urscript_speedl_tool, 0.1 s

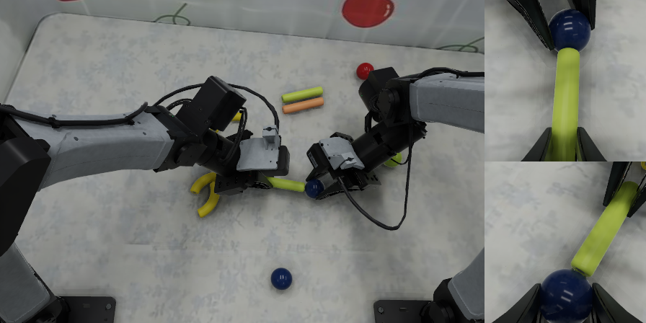R 131 644 240, -67 68 -31, -40 2 92, 34. L 39 642 252, 69 72 -8, -11 -1 -99, 17. Camera 678, 0 91 41, 100 1 0

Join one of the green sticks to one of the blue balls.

speedl(in_tool([0.000, 0.000, 0.000, 0.00, 0.00, 0.00]), a=5) # right
rq_move(195) # right
speedl(in_tool([0.000, 0.000, 0.000, 0.00, 0.00, 0.00]), a=5) # left
rq_move(246) # left
